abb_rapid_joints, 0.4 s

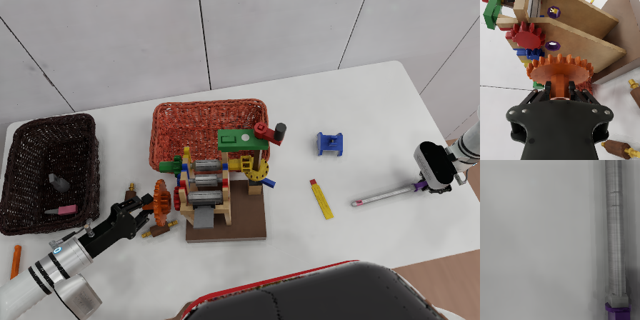R joints 34 86 -92 -26 -130 -71 64, 325 -492 17, 0 -4 -100, 100 5 0, 12. L joints -22 -79 165 48 -29 67 46, 364 176 156, 53 -82 -22, -32 5 -95, 25. Camera 112 38 792, 44 -10 -89, -21 -98 0
T_ROB_R: MoveAbsJ [33.8,85.5,-91.5,-25.6,-129.7,-70.7,63.7], vmax, fine, tool0;
T_ROB_R: g_MoveTo 12.0;
T_ROB_L: MoveAbsJ [-22.0,-79.5,165.1,48.1,-29.2,66.7,46.5], vmax, fine, tool0;
T_ROB_L: g_MoveTo 25.0;

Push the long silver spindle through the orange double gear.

T_ROB_R: MoveAbsJ [32.4,84.4,-91.6,-30.6,-129.7,-73.8,65.5], vmax, fine, tool0;
T_ROB_R: g_MoveTo 0.0;
T_ROB_L: g_MoveTo 0.0;
